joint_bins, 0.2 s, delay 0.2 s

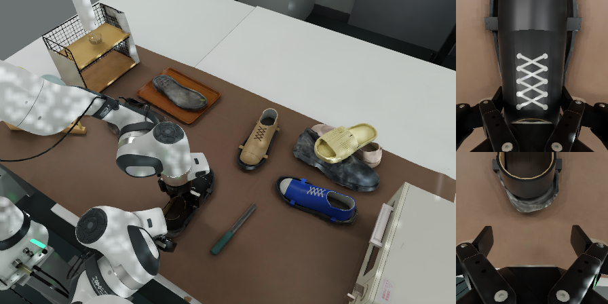R joints 6 -27 67 -154 8 150 63, 202 -16 68, 37 3 -93, 8 -100 0, 87. L joints -39 8 -16 -129 5 138 -60, 341 1 38, -1 0 -100, 9 -100 0, 72. Camera -6 -375 965, 51 31 -80, 52 -85 1

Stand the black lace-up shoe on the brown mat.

128 128 128 128 128 128 128 254 128 127 128 127 128 128 128 254
